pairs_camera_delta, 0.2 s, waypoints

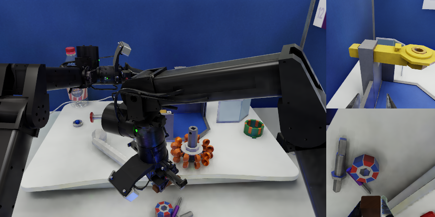R -10 174 582, 10 83 55, -64 -37 68, 18. L -56 -107 820, 96 -5 27, 26 45 -85, 28. Camera 465, 0 -88 -48

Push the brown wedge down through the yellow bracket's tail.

R: position x=+3 y=-8 z=-7 rotation rx=+0.5 ry=+0.1 rz=+0.0 grip=-18 | L: position x=+0 y=+1 z=+0 rotation rx=+0.2 ry=-0.3 rz=+0.2 grip=+1
